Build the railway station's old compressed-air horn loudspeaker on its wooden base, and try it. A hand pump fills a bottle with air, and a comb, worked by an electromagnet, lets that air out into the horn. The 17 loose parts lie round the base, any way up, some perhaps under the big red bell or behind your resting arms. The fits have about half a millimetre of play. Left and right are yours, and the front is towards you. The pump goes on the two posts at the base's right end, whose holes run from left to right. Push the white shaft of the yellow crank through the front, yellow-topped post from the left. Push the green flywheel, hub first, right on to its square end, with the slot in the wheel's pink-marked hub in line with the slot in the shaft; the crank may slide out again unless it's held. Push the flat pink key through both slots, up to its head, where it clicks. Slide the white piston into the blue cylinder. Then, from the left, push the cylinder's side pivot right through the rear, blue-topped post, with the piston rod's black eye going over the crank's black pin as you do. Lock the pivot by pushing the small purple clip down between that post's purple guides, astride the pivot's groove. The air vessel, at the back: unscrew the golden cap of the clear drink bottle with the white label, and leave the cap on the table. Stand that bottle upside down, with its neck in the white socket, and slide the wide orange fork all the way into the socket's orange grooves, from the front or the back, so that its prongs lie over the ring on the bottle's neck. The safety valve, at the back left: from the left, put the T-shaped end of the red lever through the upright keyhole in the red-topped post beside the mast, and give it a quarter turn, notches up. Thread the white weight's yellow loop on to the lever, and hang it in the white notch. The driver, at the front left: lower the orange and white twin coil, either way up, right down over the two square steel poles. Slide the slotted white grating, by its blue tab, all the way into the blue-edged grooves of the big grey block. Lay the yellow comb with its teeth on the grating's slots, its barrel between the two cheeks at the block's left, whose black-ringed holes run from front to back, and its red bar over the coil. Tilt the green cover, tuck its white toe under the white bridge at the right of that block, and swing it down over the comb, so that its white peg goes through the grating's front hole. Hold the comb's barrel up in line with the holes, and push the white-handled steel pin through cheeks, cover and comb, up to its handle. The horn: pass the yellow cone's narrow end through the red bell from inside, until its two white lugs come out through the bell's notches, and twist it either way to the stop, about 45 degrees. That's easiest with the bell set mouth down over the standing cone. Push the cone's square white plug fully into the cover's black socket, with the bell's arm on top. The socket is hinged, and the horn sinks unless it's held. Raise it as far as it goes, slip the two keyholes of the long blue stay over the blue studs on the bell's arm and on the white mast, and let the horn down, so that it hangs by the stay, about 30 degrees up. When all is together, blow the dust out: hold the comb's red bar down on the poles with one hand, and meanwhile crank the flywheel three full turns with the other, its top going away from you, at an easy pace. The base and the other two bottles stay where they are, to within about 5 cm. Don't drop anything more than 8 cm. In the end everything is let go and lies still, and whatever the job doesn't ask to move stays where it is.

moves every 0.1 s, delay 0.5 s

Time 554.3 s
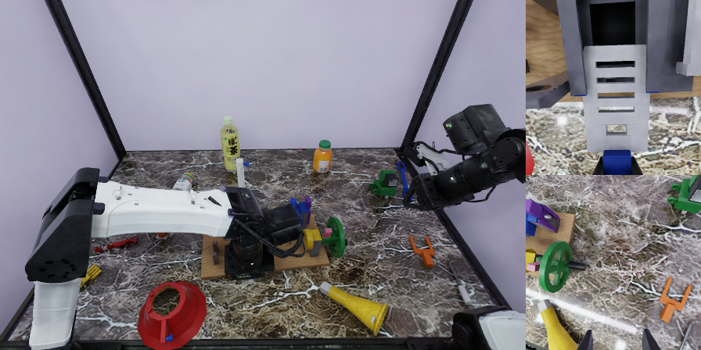C541 R581611353479588542596510527035 L491652333498599516600501509018

L501500503501498504490
L501500499501499504490
L500499492500500503490
L500499492501500501490
L500499493501500499490
